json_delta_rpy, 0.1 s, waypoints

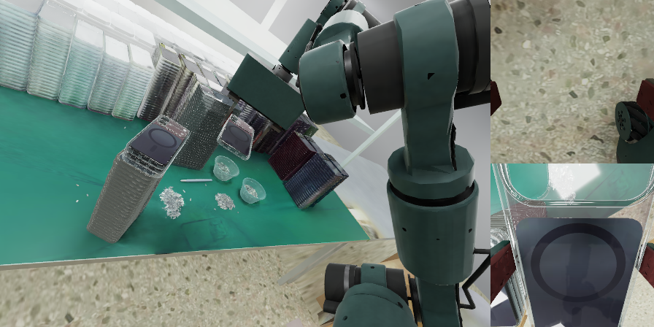R 602 -478 350, 1 0 -100, -87 -49 -1, 75. L 363 412 -340, 23 1 -97, -2 -100 -1, 86. Base. Head -60 52. Camera 416 -31 551, 25 -85 -47, -66 -50 56

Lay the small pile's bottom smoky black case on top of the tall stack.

{"right": {"position": {"x": 23.9, "y": 50.3, "z": 0.8}, "rotation": {"roll": 0.2, "pitch": -0.1, "yaw": -3.5}, "grip": 0.40}, "left": {"position": {"x": -0.6, "y": 0.3, "z": -0.2}}, "head": {"pan": 0.1, "tilt": -0.1}}
